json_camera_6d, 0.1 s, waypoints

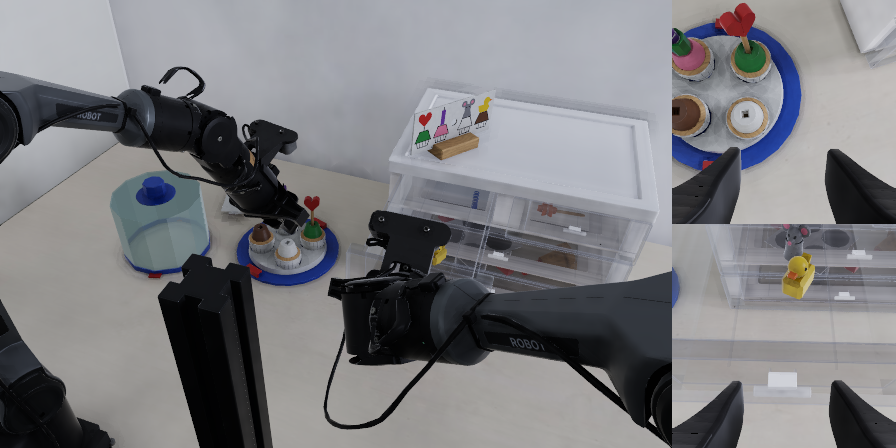R 90 87 659, 26 5 96, 94 21 -26, 46. L -83 -10 823, 32 44 84, 77 39 -50, 44. Camera 657, 0 -78 -62
{"right": {"position": [0.090, 0.087, 0.659], "rotation": [0.212, -0.977, -0.002, 0.943, 0.205, -0.263], "gripper": 0.046}, "left": {"position": [-0.083, -0.010, 0.823], "rotation": [0.548, -0.808, 0.217, 0.774, 0.392, -0.497], "gripper": 0.044}}

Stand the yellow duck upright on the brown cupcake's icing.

{"right": {"position": [0.091, 0.077, 0.631], "rotation": [0.168, -0.982, 0.090, 0.962, 0.143, -0.232], "gripper": 0.046}, "left": {"position": [-0.066, -0.046, 0.767], "rotation": [0.553, -0.807, 0.206, 0.768, 0.398, -0.501], "gripper": 0.045}}
